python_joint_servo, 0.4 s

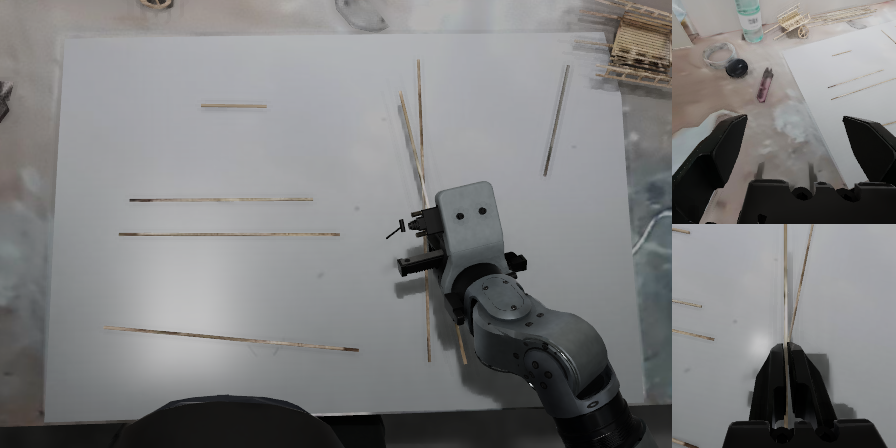R joints -13 -53 2 -31 79 61 -26, 257 -182 58, 60 17 -78, 25 -97 -1, 2. L joints 14 38 75 -51 -14 77 -84, 156 281 181, 77 -30 -57, -34 -94 3, 82. Camera 143 13 848, 14 -12 -98, 2 -99 12
right.servo_j([-0.225, -0.931, 0.028, -0.539, 1.373, 1.063, -0.454])
right.gripper.move(0.002)
left.servo_j([0.244, 0.659, 1.316, -0.892, -0.249, 1.345, -1.474])
left.gripper.move(0.082)

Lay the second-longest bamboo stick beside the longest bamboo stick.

right.servo_j([-0.189, -0.819, 0.084, -0.369, 1.229, 0.936, -0.472])
right.gripper.move(0.000)
